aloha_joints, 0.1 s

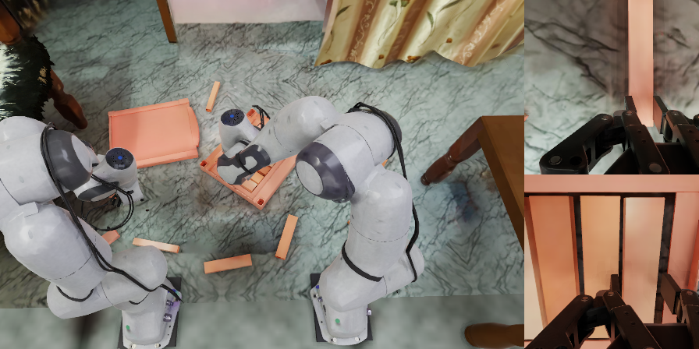R joints 22 23 15 -129 -11 151 -8, 427 27 38, -1 0 -100, -79 61 0, 45. L joints 18 8 6 -157 81 166 48, 352 444 25, 8 33 -94, 97 -24 0, 22. Camera -129 -30 1114, 46 -3 -89, -3 -100 2
[0.321, 0.135, 0.098, -2.745, 1.413, 2.892, 0.836, 0.25, 0.376, 0.408, 0.259, -2.247, -0.196, 2.628, -0.148, 0.51]

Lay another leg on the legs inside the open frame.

[0.317, -0.042, 0.062, -2.827, 1.097, 2.832, 1.132, 0.00, 0.328, 0.317, 0.292, -2.269, -0.143, 2.565, -0.216, 0.55]
